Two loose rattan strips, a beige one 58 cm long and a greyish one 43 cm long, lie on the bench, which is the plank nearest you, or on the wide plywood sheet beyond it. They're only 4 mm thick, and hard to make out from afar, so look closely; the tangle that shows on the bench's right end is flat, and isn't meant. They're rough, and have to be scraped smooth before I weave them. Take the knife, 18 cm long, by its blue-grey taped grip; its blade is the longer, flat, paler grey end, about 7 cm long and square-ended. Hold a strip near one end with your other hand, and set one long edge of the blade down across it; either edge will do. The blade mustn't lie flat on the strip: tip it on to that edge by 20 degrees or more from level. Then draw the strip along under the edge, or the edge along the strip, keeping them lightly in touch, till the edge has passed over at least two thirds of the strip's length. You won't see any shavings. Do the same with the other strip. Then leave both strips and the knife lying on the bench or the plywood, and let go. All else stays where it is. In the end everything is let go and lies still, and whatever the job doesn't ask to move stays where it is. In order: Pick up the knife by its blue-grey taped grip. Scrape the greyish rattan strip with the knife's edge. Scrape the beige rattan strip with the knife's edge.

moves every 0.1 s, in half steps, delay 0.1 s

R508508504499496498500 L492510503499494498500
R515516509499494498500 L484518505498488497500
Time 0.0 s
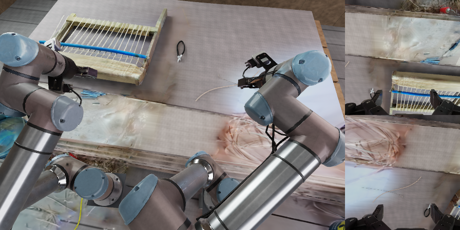C562 R583648356503587549400499507087 L417647369505587550400501509088

R533540520495486496495 L460544514497472492500
R552560531494478495495 L440568521496458488500
R577592544488468491488 L409602530493436485493
R599616555485458491488 L387630537492420481493
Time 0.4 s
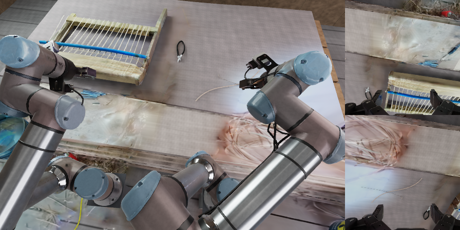C562 R586652358501588548400500502086 L413652370503587549400504499088

R616636567483450488485 L366652543490406477489
R628650573482446486486 L352666547489396473489
R633658576482442486485 L344676548488392471490
R636662577479442486487 L339680547488388471491
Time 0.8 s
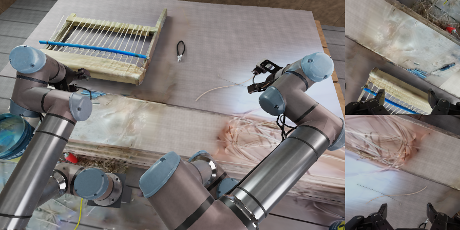C562 R597665365498591542401504486075 L401666375495589546406511468081

R639664577479440486485 L339682547488386471491
R639664577479440486487 L336684547488386471491
R640664579481440485485 L338684545488386471492
R640664579481440485487 L338686545489386470492
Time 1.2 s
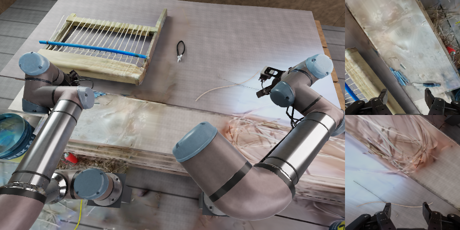C562 R614684374494594533408507462062 L382687381486592536432518429072

R641666580481440485485 L339686547489386470491
R641666580479440486487 L338684550489386470492
R641666580479440486485 L338684550488386471491
R641666580479440486487 L338684550488386471492
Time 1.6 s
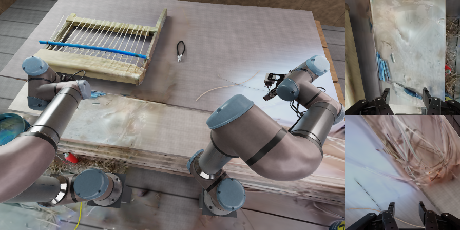C562 R630703384492597524421508440048 L362709387484596524475520405064

R641666580479440486485 L340684549488386471491
R641666580481440485486 L340684549488386471492
R638664580481440485485 L343682549489388473492
R637660578481442485487 L344680548489388473492
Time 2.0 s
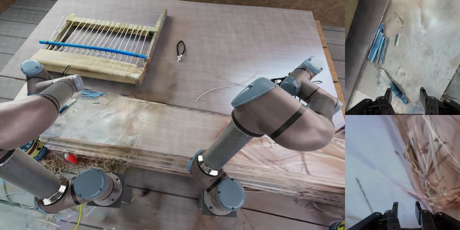C562 R648723393494599513439506421035 L343731393487598512523515404056

R621646571482448486488 L361662543490400475493
R609630562484454489490 L374646537490410477493
R584602549488464491493 L402614528492430481500
R565578538491472495495 L426588522495446486500
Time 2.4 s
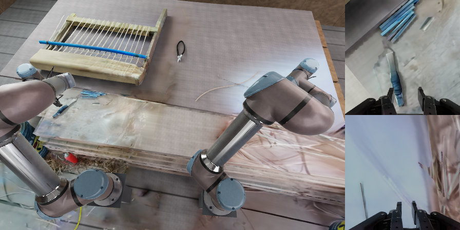C562 R665743403498600503461502408020 L324753399495600503567505426047

R542550525494482495500 L453558514495466491500
R525530516496488498500 L471534508496480495500
R515516509499494498500 L485518504498490497500
R506508505 L493510501
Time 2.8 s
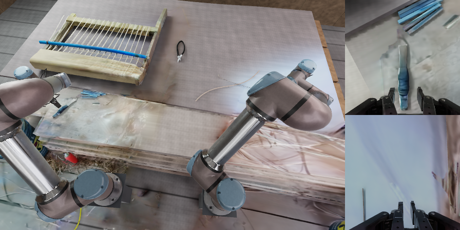C562 R671750406500600500469500405016 L317761402500600500579500439045

R502504503 L496504501
hold
hold
hold
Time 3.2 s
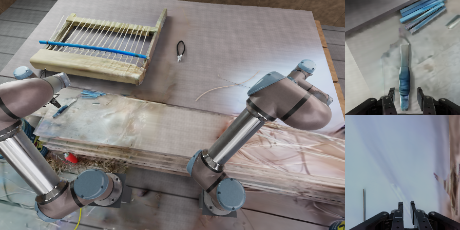C562 R671751407500600500470500405016 L316762402500600500580500440045

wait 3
R504504512 L502508499
R510508525499500498500 L502518499
R523518558 L502540499
R535526587498500497500 L502560499
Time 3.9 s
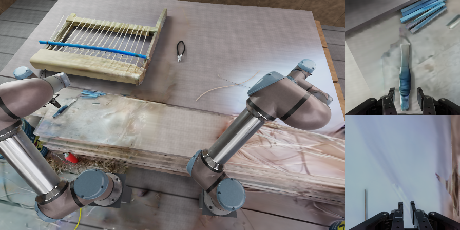C562 R672751408500600500470500404016 L316762402500600500580500440045

R547534613498498494500 L502568499
R554538631497498492500 L502572499
R549542622498498494500 L502564499
R544542608 L502556499
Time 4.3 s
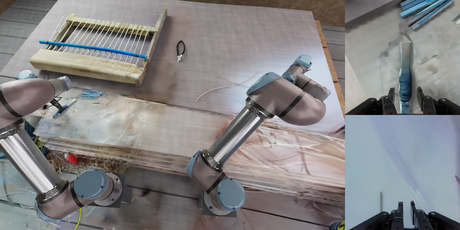C562 R677755421502600500471500404016 L316770402500600500580500440045

R530542578 L502544499
R519540551 L502534499
R511534530 L502524499500500500494
R505526516 L502516499500500500494
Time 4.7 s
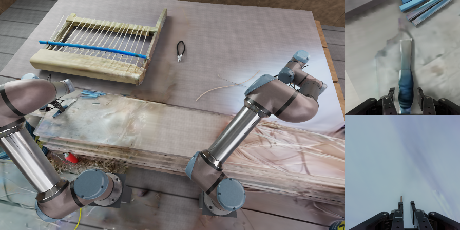C562 R681759431504600499471500404016 L316775402500600500580500440045

R503518508 L502510499500500500494
R501512504 L502506499
R501506502
hold
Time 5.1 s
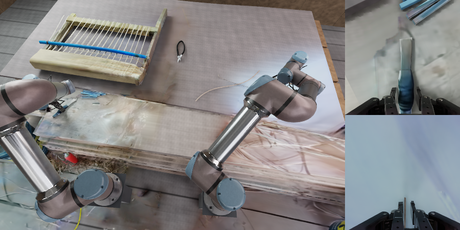C562 R682762433504600499471500404016 L316777402500600500580500440039

hold
hold
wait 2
R500504500 L501498502500500500461
R500508500 L501498502500500500461
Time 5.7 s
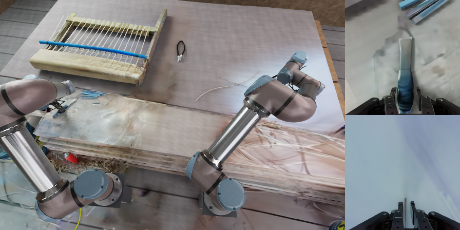C562 R682763433504600499471500404016 L316777401500600500580500440039

R501514502 L501498502500500500461
R501520502
R501520502 L500498500500500500469
R501516502 L498498501500500500469
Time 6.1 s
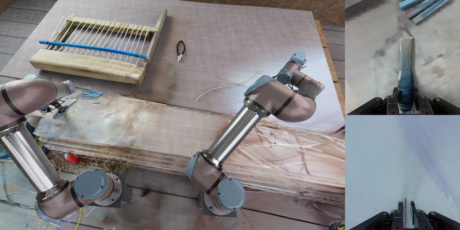C562 R682764433504600499471500404016 L317777402500600500580500440031

R501512502 L498498501500500500469
R500508500
R500506500
hold
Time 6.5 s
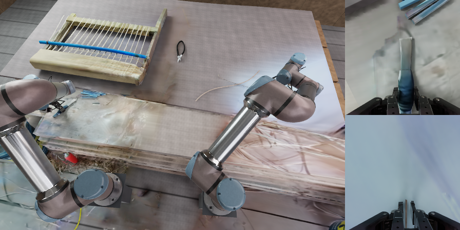C562 R682766433504600499471500404016 L317777401500600499580499440031

hold
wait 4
R500500500499500498484
R500498500499500498484
R500498500499500498484
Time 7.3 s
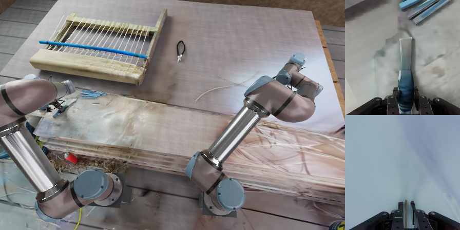C562 R682766433504600499471500404016 L316777402500600500580499440031

hold
R498498501500500500495
hold
hold
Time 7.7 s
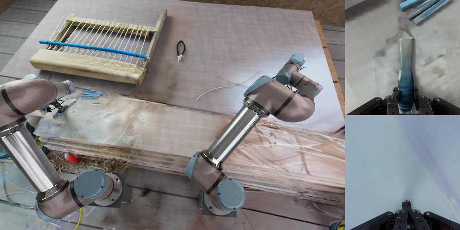C562 R682766433504600498471500404003 L316777402500600500580500440031

hold
R500490500 L502492499
R498480501 L502482499
R489450499504500512497 L515466496
R479420499507500522497 L531452494498500497490
R458378495513500543497 L569444492497498492490
R441346490520500561497 L605438489494496489490
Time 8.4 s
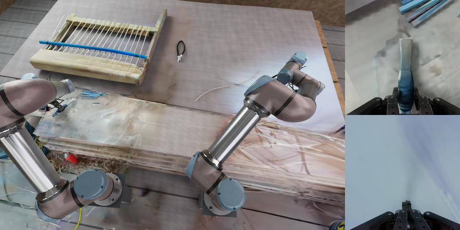C562 R681763433502600499471499404003 L317774402500600500580500440031

R412334485523500571497 L653448482493494485490
R388332480523500576497 L691460478491492482490
R358358474520500565497 L718470474488492479490
R334384469518500552497 L737478472487490477490
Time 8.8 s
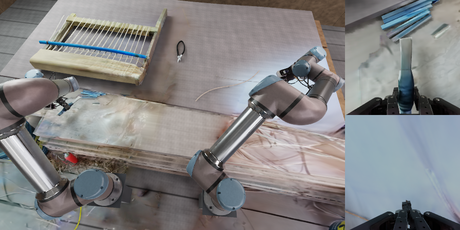C562 R671744431473596507472499404003 L334767400506600498581494442031

R311422462513500536497 L746482471488490474490
R292454457507500522497 L750484470488490474490
R278476455504498512497 L752486469488490474490
R271488453 L752486469486490475490
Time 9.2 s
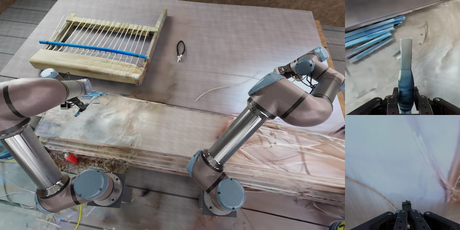C562 R649733428456589512472500404003 L362764397516598493582483446031

R268500453 L752486469486490475490
R267506451 L752486469486490475490
R267516451 L752484469488490474490
R267522451 L752484469488490474490
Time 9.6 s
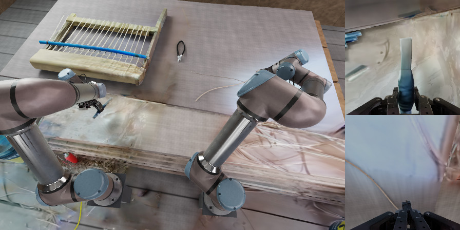C562 R621733422455588513473500404003 L393763394527596489582471451031

R267528451 L752484469488490474490
R267532451 L752484469488490474490
R267534451 L751484467486490475490
R267536451 L751484467486490475490
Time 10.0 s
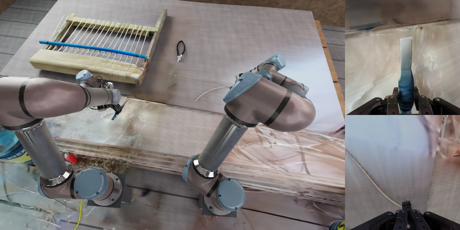C562 R593736417455588513473500404003 L423761391538592486580460456031

R275542452499498496497 L751484467486490475490
R284546453499498493497 L751484467486490475490
R314564460495498481497 L751486467486490475490
R345582464493500468497 L752488466486490475490
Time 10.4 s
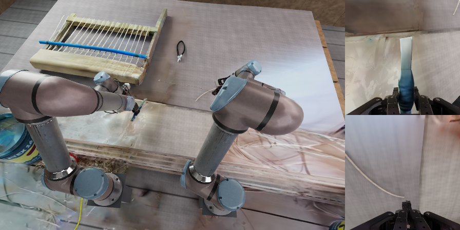C562 R569740412455589512473500404003 L449758388546587484578451461031

R391606474486500450497 L748492467487490477490
R430626481482500435497 L743496468488492479490
R462632487481500434497 L732506469491494482490
R484630492484500434497 L722516472491494485490
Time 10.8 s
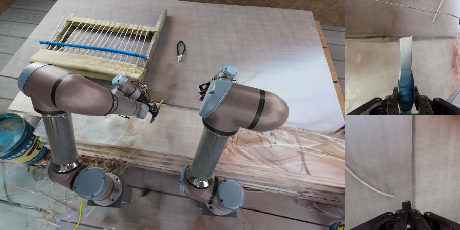C562 R551753408472596507473499404003 L482757384556580482574441467031

R495606496487500447497 L705526480494496489490
R500584500492500461497 L690536484495498494490
R501558502495500474497 L670542497
R501538502496500485497 L653544510
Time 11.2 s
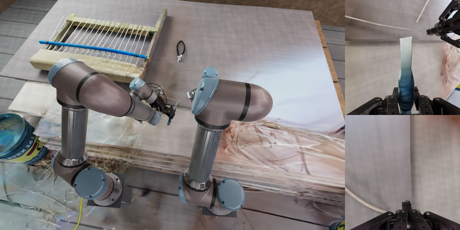C562 R549765407494600501473499404003 L505759382561577481571436470031

R501524502499500493497 L629542529
R500514500 L612538542
R500508500 L592532550
R502504499 L576528552
